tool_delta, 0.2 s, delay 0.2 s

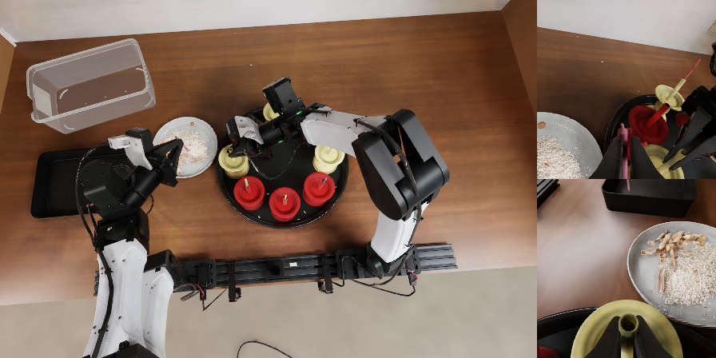R -95 701 285, -86 44 -25, -26 2 96, 9. L -211 621 273, 45 26 85, 86 -39 -34, 4. Camera 812, -1 96 29, 100 1 0

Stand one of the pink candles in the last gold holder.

R500500500500500500495 L481561520476508522496
